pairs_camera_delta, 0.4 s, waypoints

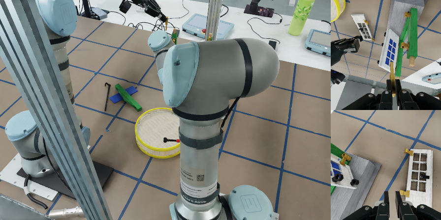R 110 -120 1180, 44 38 81, 19 85 -50, 14. L -8 -385 1157, 73 59 33, 12 -59 80, 9. Camera 928, 0 -68 -73

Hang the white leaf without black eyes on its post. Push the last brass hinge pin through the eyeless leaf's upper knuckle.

R: position x=+70 y=+72 z=+15 rotation rx=-12.5 ry=-19.4 rz=+24.0 grip=+66 | L: position x=+0 y=+0 z=+0 rotation rx=-0.1 ry=+0.0 rz=+0.0 grip=-9
